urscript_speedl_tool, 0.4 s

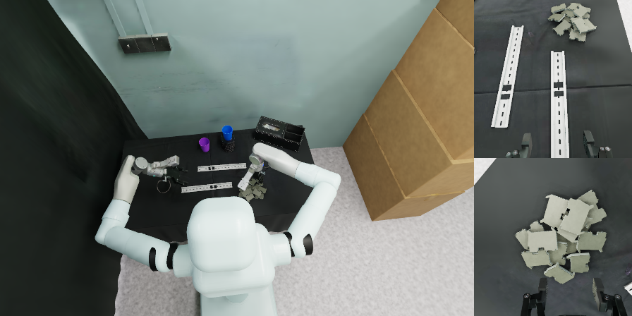R 69 1231 611, -4 100 0, -81 -4 59, 53. L -303 1179 604, 70 70 13, 15 3 -99, 60. Camera 1336, -2 85 52, 100 2 0

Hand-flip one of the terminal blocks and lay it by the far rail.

speedl(in_tool([0.009, -0.001, 0.015, 0.08, -0.02, -0.09]), a=5) # right
rq_move(65) # right
speedl(in_tool([0.001, 0.012, 0.001, -0.11, -0.01, 0.02]), a=5) # left
rq_move(39) # left
